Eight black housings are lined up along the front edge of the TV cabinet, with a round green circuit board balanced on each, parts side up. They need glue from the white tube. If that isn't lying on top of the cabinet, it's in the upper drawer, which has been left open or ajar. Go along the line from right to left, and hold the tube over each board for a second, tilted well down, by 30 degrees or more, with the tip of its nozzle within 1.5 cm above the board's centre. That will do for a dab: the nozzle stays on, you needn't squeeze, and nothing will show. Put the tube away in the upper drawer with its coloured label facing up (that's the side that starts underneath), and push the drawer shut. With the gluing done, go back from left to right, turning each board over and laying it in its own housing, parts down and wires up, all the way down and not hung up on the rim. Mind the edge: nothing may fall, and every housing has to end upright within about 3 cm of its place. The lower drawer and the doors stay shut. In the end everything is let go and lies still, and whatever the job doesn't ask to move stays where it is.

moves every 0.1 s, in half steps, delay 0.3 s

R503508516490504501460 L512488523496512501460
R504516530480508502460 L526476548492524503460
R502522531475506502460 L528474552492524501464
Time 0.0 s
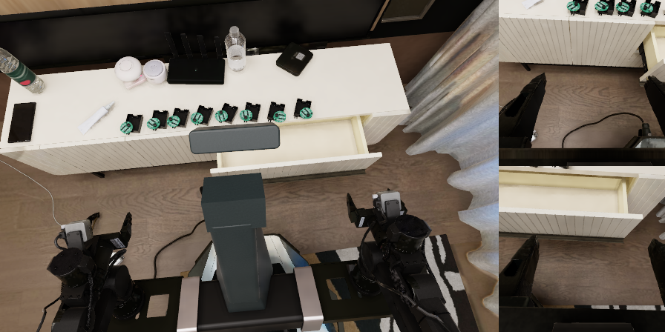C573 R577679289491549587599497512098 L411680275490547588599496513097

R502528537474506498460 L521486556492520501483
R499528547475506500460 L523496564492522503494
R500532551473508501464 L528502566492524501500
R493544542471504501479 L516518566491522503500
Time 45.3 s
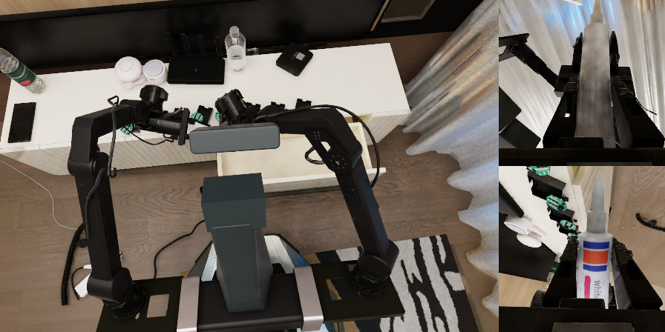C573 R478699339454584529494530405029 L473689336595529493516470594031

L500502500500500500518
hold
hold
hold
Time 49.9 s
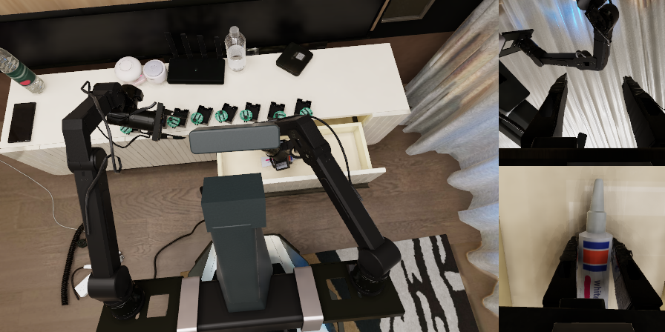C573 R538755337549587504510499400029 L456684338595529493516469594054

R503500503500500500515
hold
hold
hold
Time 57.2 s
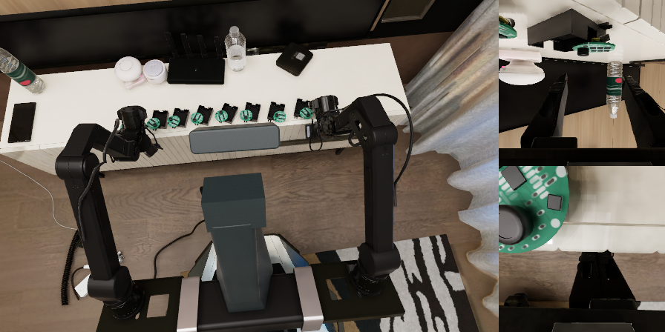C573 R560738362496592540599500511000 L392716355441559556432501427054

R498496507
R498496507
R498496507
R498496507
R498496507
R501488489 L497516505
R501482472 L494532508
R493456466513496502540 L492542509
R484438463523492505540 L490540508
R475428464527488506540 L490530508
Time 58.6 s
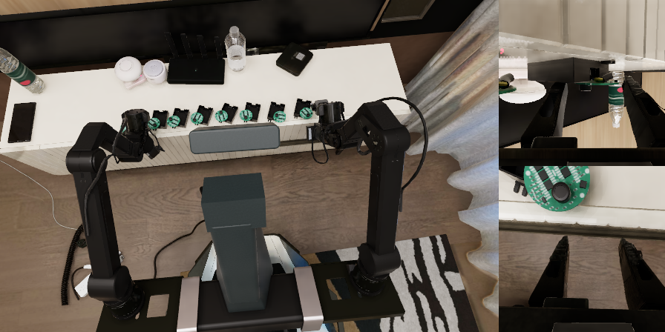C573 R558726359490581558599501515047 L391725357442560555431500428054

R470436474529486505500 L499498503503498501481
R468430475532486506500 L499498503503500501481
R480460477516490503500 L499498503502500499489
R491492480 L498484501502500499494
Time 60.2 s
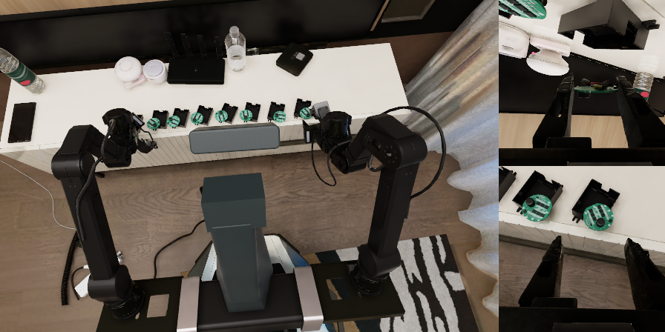C573 R551707356478559578596500527054 L394715363465556575420525445041

L500486506510508492500
L499490504516486459500
L498494501522466425500
L497496499520462415500
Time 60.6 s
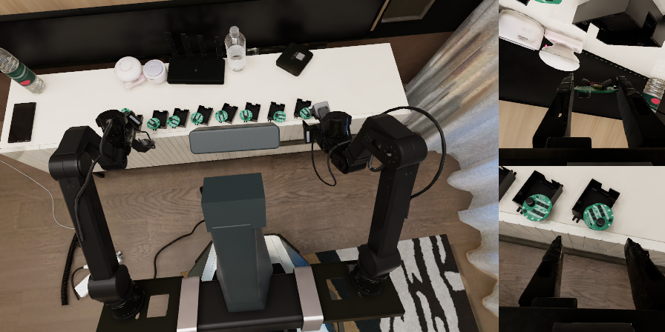C573 R551707356478559578596500527054 L395713365476552582418535454041

L497498499520462415500
L497498497516460415500
L497498499514462413500
L497500499512462414500
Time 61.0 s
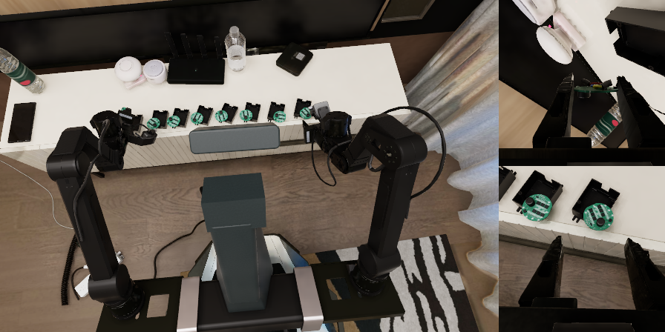C573 R551707356478559578596500527054 L395712365484551585460575448041

L496500499509462413500
L497502499507464413500
L495500497505464412500
L497500499503462413500
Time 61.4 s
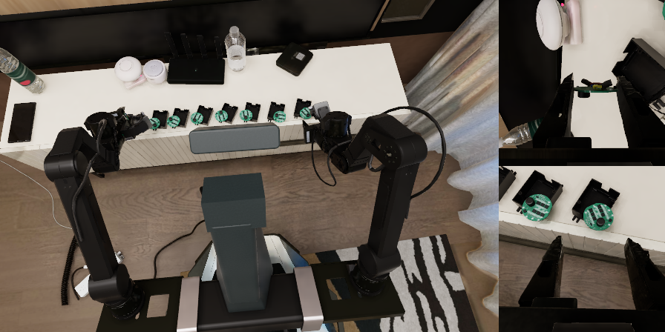C573 R551707356478559578596500527054 L395711365492550586521586453041

L496500499501462413500
L500500500498464412500
L496500499496464413500
L496498501498480450500
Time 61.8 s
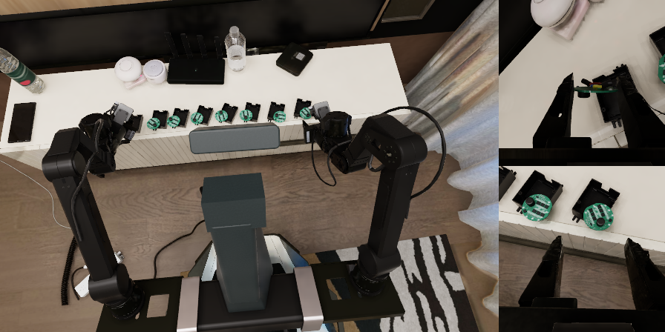C573 R551707356478559578596500527054 L396712365502549587585545473041

L496500501500496487500
hold
hold
hold
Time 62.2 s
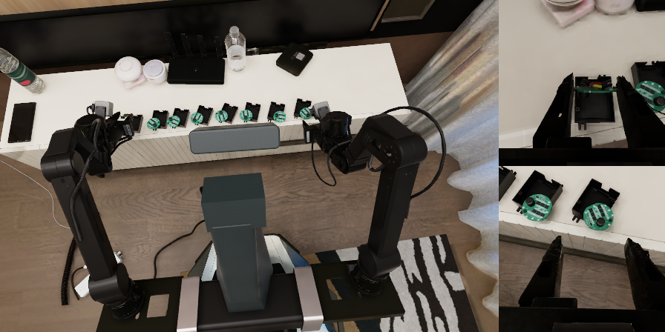C573 R551707356478559578596500527054 L395712364508548587600500491041

L501508510
L504518518
L506528519
L508530516
L507524515
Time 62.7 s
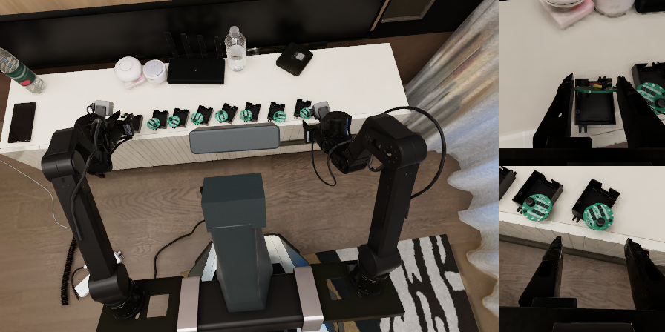C573 R551707356478559578596500527054 L395713366509548587600500490041

L505520509
L504516505
L503516501
L503514501
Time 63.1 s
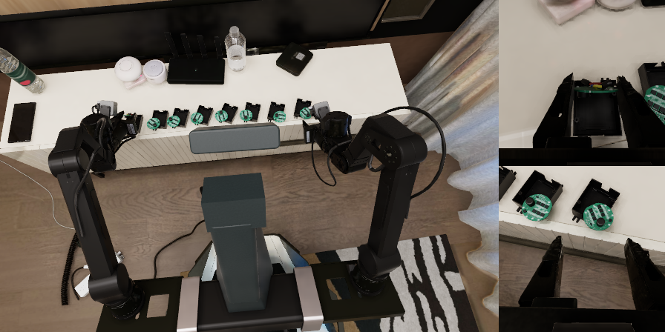C573 R551707356478559578596500527054 L396718368509548587600500490041

L504514501
L505514503
L504510501
L503504501
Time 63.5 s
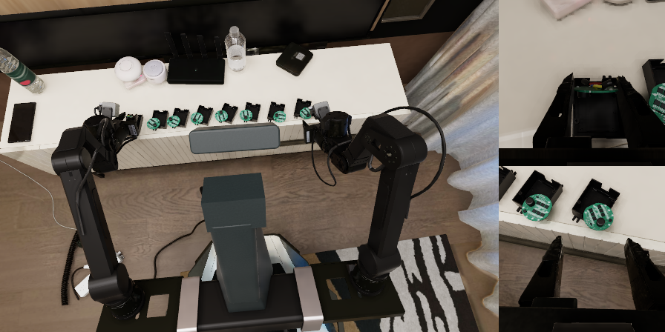C573 R551707356478559578596500527054 L396721368509548587600500490041

hold
L503500501501500502514
L503500501501500502508
hold
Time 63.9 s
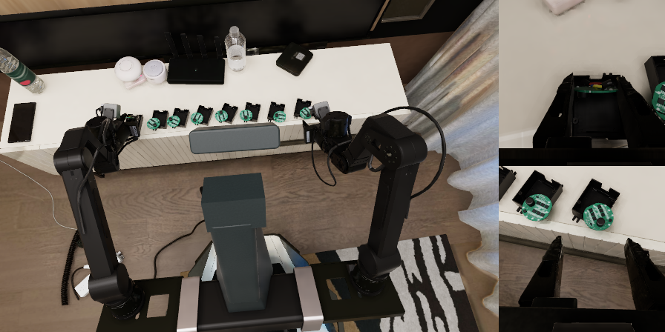C573 R551707356478559578596500527054 L396722368509548587600500490041

hold
hold
hold
hold
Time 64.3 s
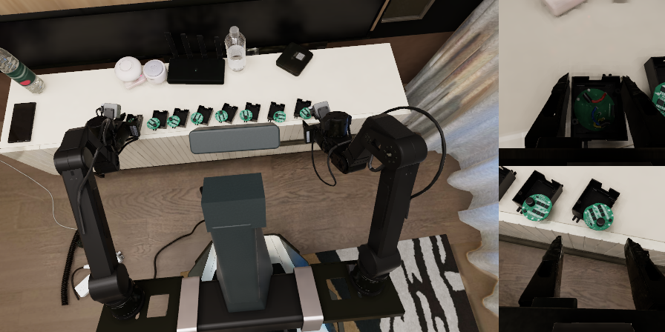C573 R551707356478559578596500527054 L396722369509548587600500490049

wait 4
L500484500
L500466500
L519456494497492509505
L537456486495484516505
L564470477490482520500
L567482474489482523500
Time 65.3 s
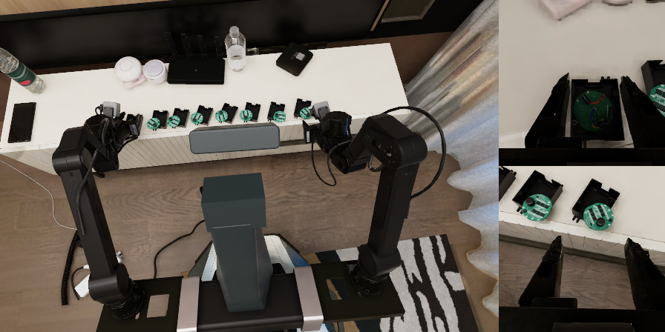C573 R551707356478559578596500527054 L396719369506548587600502492050

L569488473488482521500
L563490475489482518500
L547492482494490513500
L537492486495494510500
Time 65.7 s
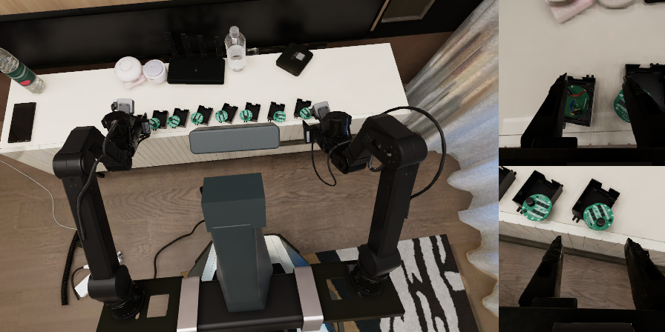C573 R551707356478559578596500527054 L405714365484552584598518507054

L527494485496490512500
L532494487495492510500
L527496493496494506500
L513498496477518539500
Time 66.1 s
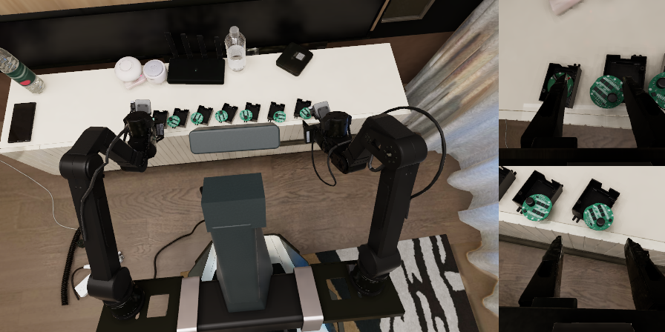C573 R551707356478559578596500527054 L413712361470554579594529516054

L503496501460542570500
L501496502452550577500
L499494503452550577500
L501494502449550574500
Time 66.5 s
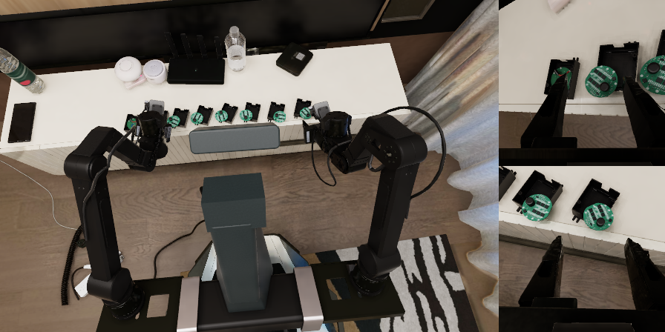C573 R551707356478559578596500527054 L417713359463556574586551504054

L501496502446552573500
L501494504445554571500
L501494504444554567500
L501496502443556563500
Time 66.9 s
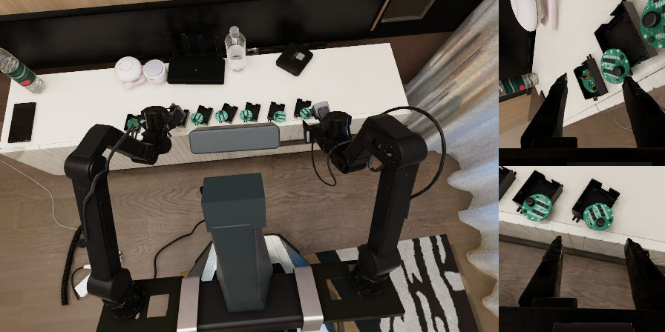C573 R551707356478559578596500527054 L416713359457560567537580452054

L501496502441556564500
L499496503440558562500
L503498503437560559500
L499506503459536537500
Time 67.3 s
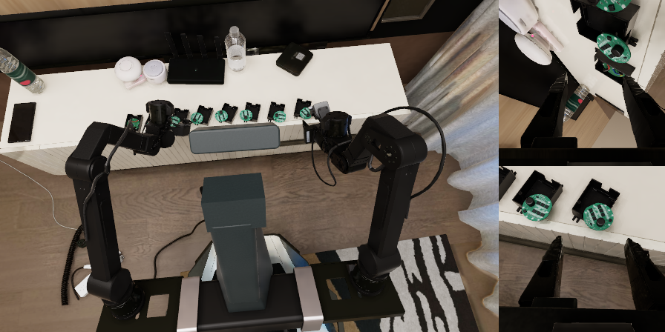C573 R551707356478559578596500527054 L416712359452564560473554420054

L499512504484512514500
L497516503490506508500
L496518501489506510500
L494516502490506509500
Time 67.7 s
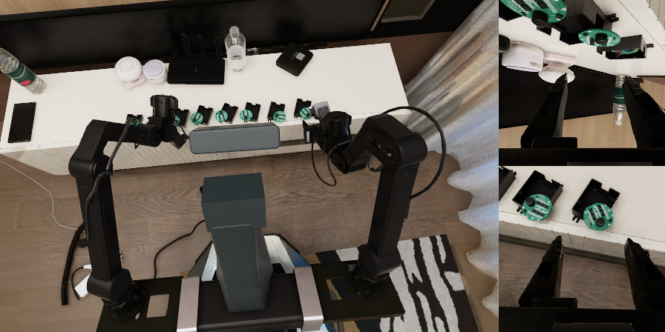C573 R551707356478559578596500527054 L416713360448567554436511424054

L496512501494504506500
L496506501
hold
hold
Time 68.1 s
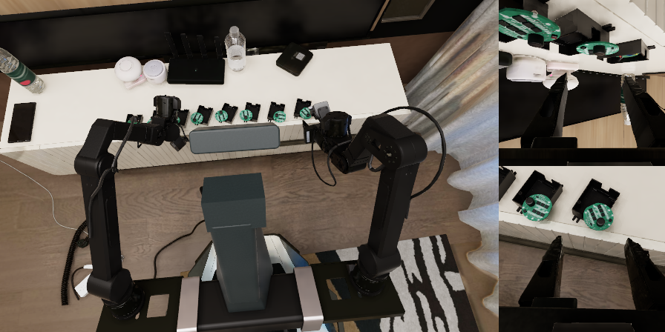C573 R551707355478559578596500527054 L416716360447567552432502427054

hold
hold
hold
hold
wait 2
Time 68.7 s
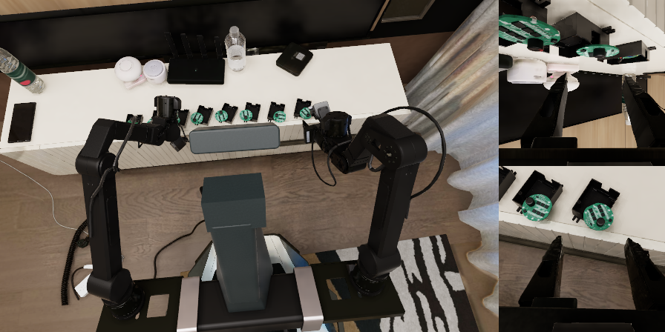C573 R551707356478559578596500527054 L416716360446567552431501427054

L496516501
L491532505
L487542506
L489542506
L493530504
L495522504
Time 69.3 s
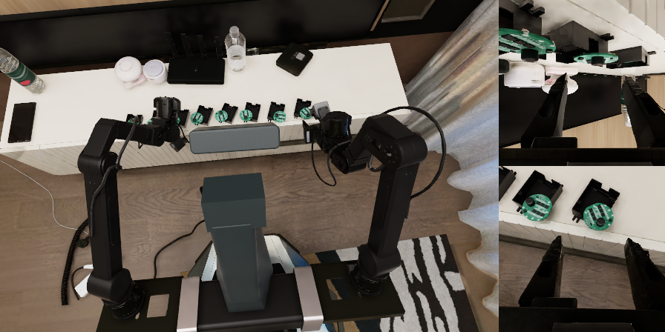C573 R551707356478559578596500527054 L415719361446567551432500427054

L497510505
L499504503
L501498502500500500481
L501498502500500500481
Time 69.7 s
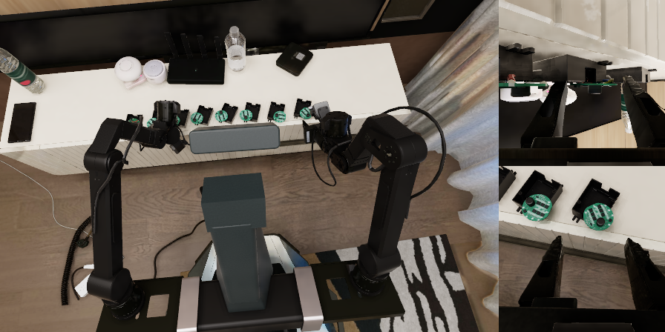C573 R551707356478559578596500527054 L413725361446567551432500427054

L501498504500500500489
L503498501500500500493
L502500499500500500493
L502500499500500500493
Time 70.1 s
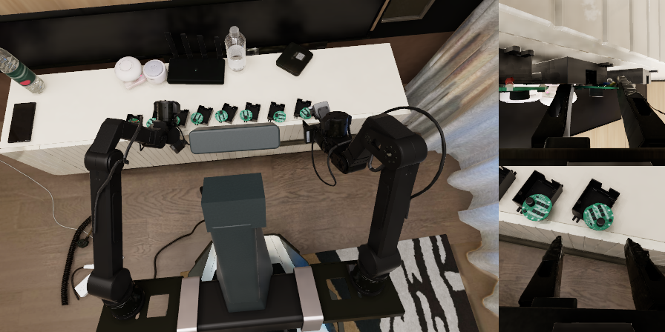C573 R551707356478559578596500527054 L413725362445567551432500427043

L502486499
L500470500
L504458507511506494490
L510450518522512489490
L509460516525516486490
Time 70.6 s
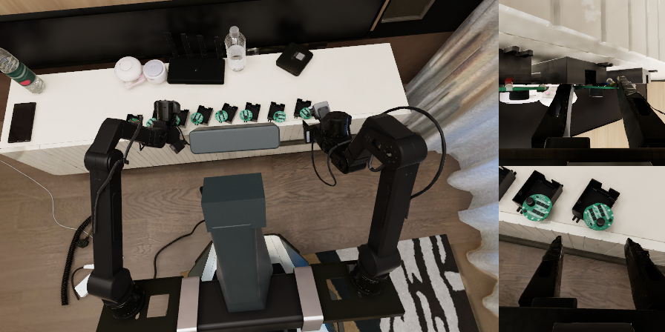C573 R551707356478559578596500527054 L413725361445567550432499427043

L508472512525516486490
L504478511525516487490
L506480513525516487490
L506478513525516486490
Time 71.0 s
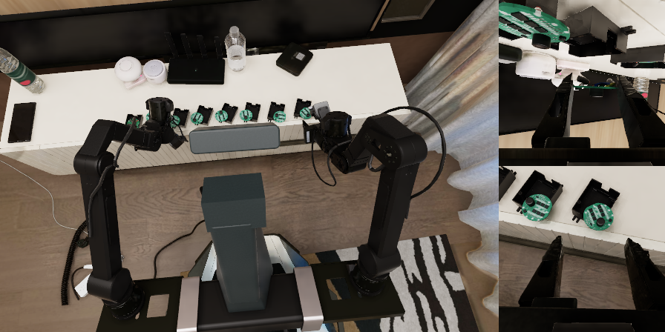C573 R551707356478559578596500527054 L416717365456563564426514434042

L507478515525516486490
L501484508528490457490
L496494501529466427490
L497498497525460416490
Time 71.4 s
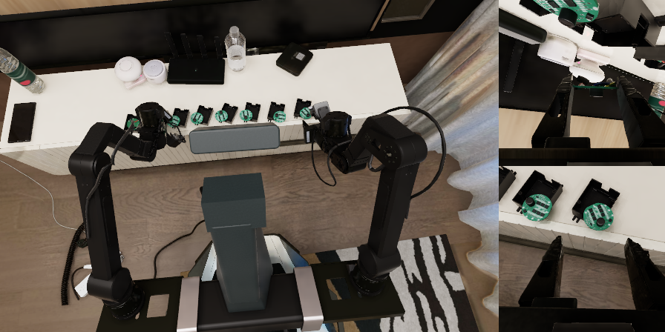C573 R551707356478559578596500527054 L418713368471555578421533448042

L497498499523462417490
L496496499520462415490
L496496499518460414490
L496496499515460413490
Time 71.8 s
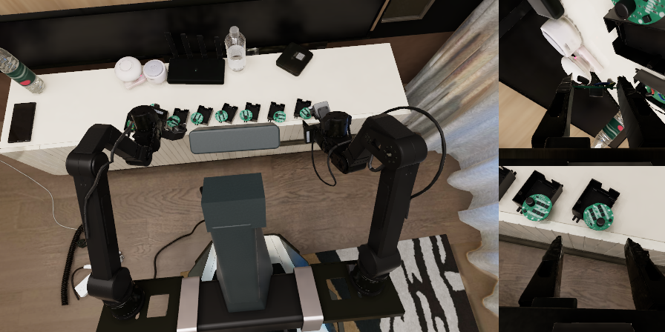C573 R551707356478559578596500527054 L418712369481551584462575445042

L498496501514462413490
L496496501512462414490
L496496499509462413490
L497494499507462413490
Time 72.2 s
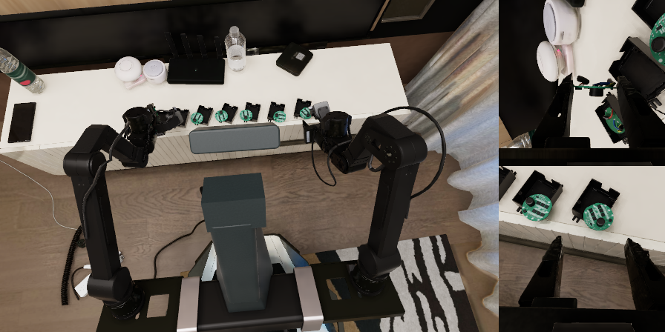C573 R551707356478559578596500527054 L418712369489551586531583454042

L497494499505462412490
L498494501502464411490
L496496501501464413490
L494496500501478451490
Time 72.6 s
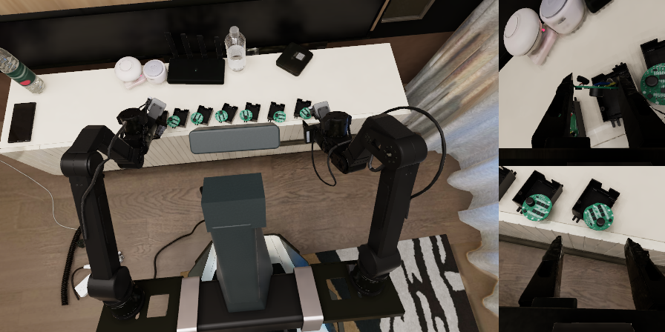C573 R551707356478559578596500527054 L419712369498550587586545476042

L496498499501494489490
hold
hold
hold
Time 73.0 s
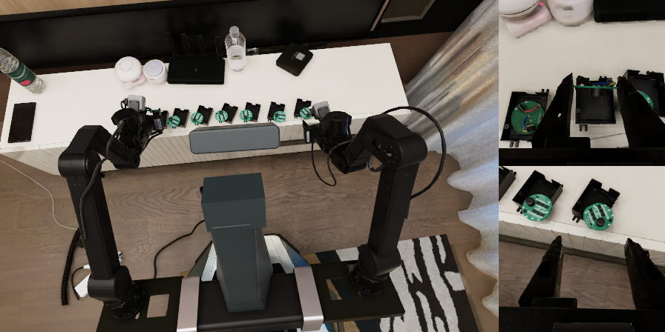C573 R551707356478559578596500527054 L418712369504549587600500495042

L503510508
L506520517
L507530521
L506530519
L505524515
L505520509
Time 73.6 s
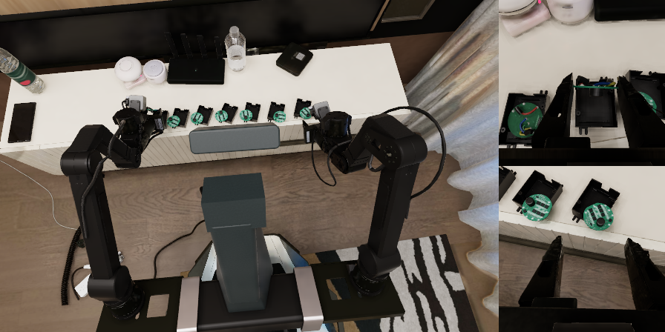C573 R551707356478559578596500527054 L418713370504549587600500495042

L504516505
L503516503
L503514501
L503512501
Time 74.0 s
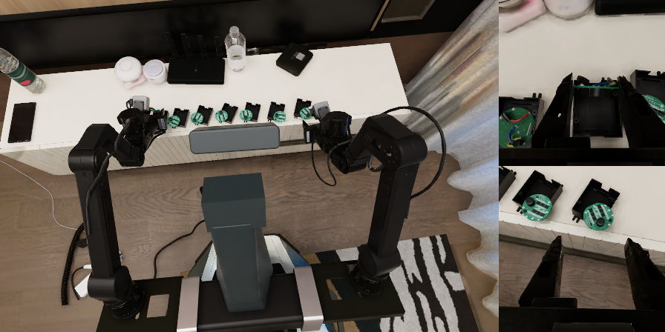C573 R551707356478559578596500527054 L419719372504549587600500495042

L501512504
L501510502
L503504501
hold
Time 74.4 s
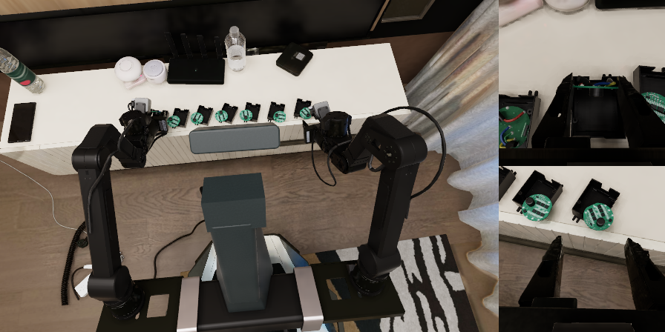C573 R551707356478559578596500527054 L419722372504549587600500495042

L501500502502502499514
L501500502502502499507
hold
hold
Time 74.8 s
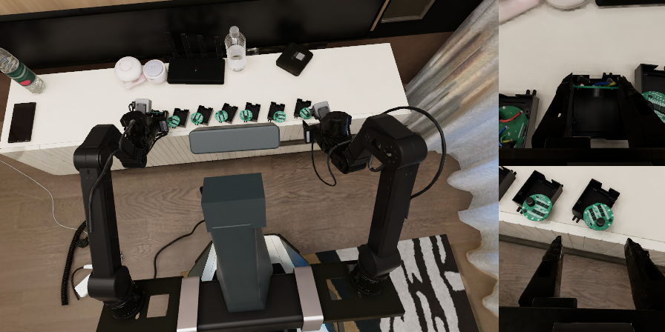C573 R551707356478559578596500527054 L419722372504549587600500495044

hold
hold
hold
hold
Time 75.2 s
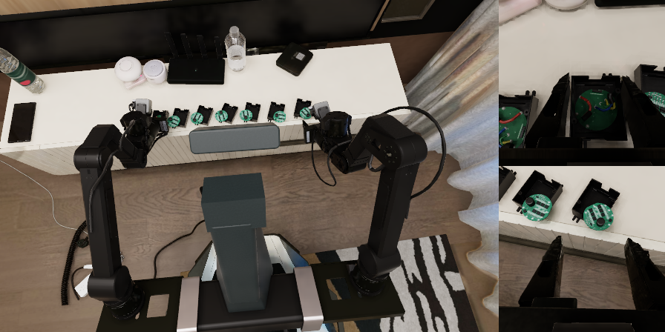C573 R551707356478559578596500527054 L419722373505549587600500495049

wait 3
L500484500
L502466499
L514456491497490509505
L528456482493482517505
L552472472490482520500
L553482470488480521500
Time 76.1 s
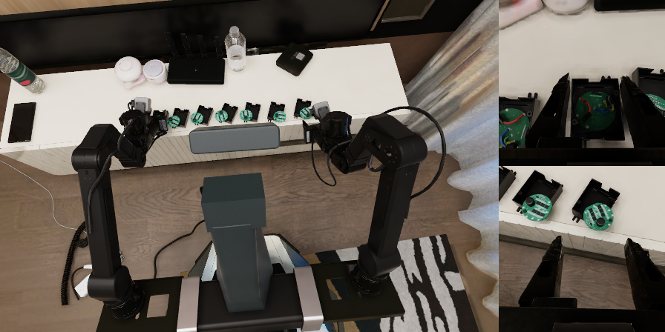C573 R551707356478559578596500527054 L419721373505549587600500494049

L553488468488478521500
L549488471488480521500
L537490484494490513500
L530490488496492512500
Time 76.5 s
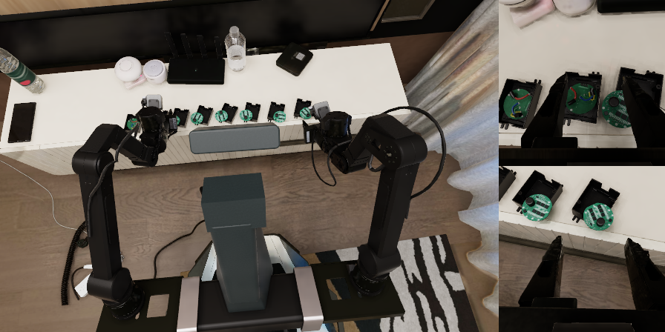C573 R551707356478559578596500527054 L425714368481553583598517512053

L520490485494486515500
L529492486494488513500
L524498490494494508500
L511500494478514530500
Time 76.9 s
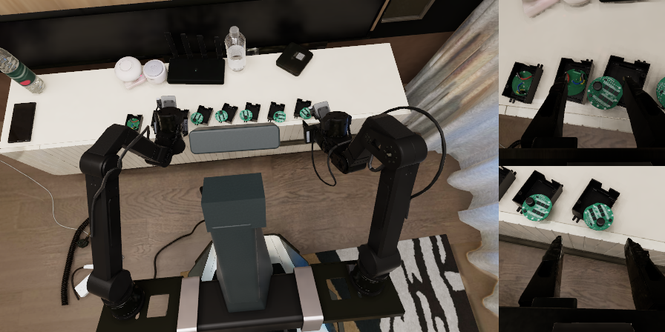C573 R551707356478559578596500527054 L431713364468554578594527520053

L501500497460532557500
L502498499452540566500
L503498501452540564500
L502500499449540561500
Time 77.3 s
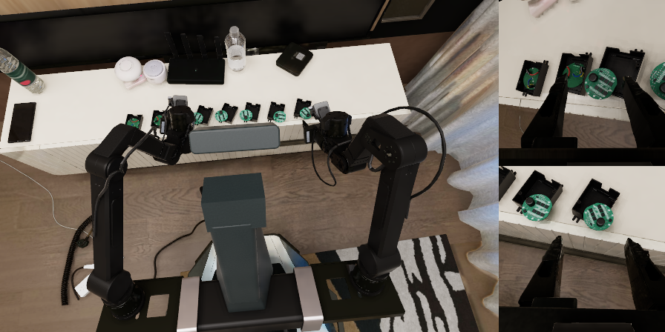C573 R551707356478559578596500527054 L434712362458556572587548513053

L502500499446540560500
L502498499445544558500
L503498501447544555500
L502500499444544554500
